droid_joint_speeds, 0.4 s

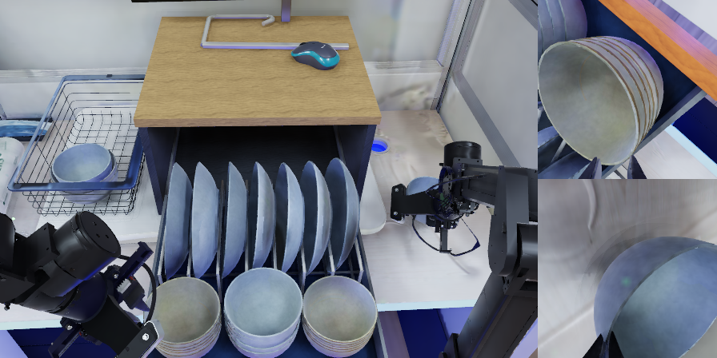R joints -12 88 50 -17 -2 -90, 367 -375 11, 50 -10 -86, 84 -17 51, 3. L joints -68 41 56 -75 -9 78, 91 162 153, 26 -43 -87, -53 69 -50, 19. Camera -255 10 741, 71 -5 -70, -6 -100 1

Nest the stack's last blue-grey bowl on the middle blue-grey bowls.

[0.01, -0.17, 0.18, -0.37, 0.01, 0.01, 1.00, 2.07, 0.54, 0.62, -0.36, 0.52, 1.37, 0.83]
